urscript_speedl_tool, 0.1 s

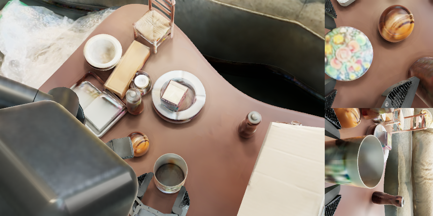R 17 1081 188, 38 34 86, 92 0 -40, 81. L -170 1102 212, 12 99 2, 18 0 -98, 82. Camera 1135, 0 94 34, 100 0 0

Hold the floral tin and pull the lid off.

speedl(in_tool([0.000, 0.000, 0.000, 0.00, 0.00, 0.00]), a=5) # right
rq_move(54) # right
speedl(in_tool([-0.009, 0.002, 0.025, 0.00, 0.00, 0.00]), a=5) # left
rq_move(53) # left
